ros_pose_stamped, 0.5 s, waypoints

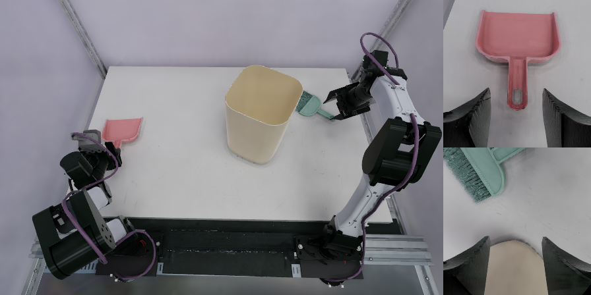R 442 -359 132, 38 1 -93, -87 -33 -36, 55. L 297 417 78, 96 9 -28, 10 -99 2, 56. Camera -122 13 835, 50 2 -87, 2 -100 -1
right_pose: {position: {x: 0.4424, y: -0.3591, z: 0.1323}, orientation: {x: -0.801, y: 0.567, z: -0.153, w: 0.116}}
right_gripper: {position: 0.0548}
left_pose: {position: {x: 0.2970, y: 0.4168, z: 0.0781}, orientation: {x: -0.799, y: -0.047, z: -0.599, w: 0.020}}
left_gripper: {position: 0.0557}

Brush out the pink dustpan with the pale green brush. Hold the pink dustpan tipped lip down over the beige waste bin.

right_pose: {position: {x: 0.4734, y: -0.3674, z: 0.1026}, orientation: {x: -0.676, y: 0.732, z: -0.031, w: 0.083}}
right_gripper: {position: 0.0536}
left_pose: {position: {x: 0.3010, y: 0.4189, z: 0.0918}, orientation: {x: -0.782, y: -0.036, z: -0.622, w: 0.024}}
left_gripper: {position: 0.0543}
